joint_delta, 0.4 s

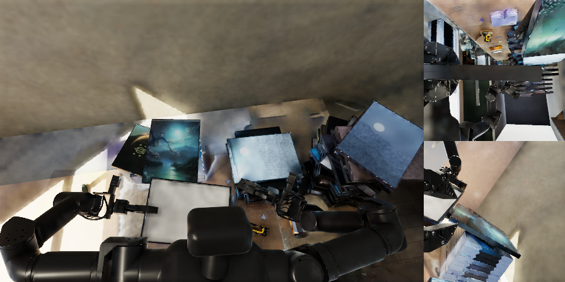R joints 75 -108 -16 -124 -112 -33 42, 340 -123 333, 42 91 -4, 52 -27 -81, 42. L joints -20 94 -55 -105 99 43 -67, 221 245 314, -6 -99 -16, -11 -15 98, 21. Camera -12 12 1349, 48 0 -88, 1 -100 1

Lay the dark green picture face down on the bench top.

R685389446566891183135501 L566580384522492346472479
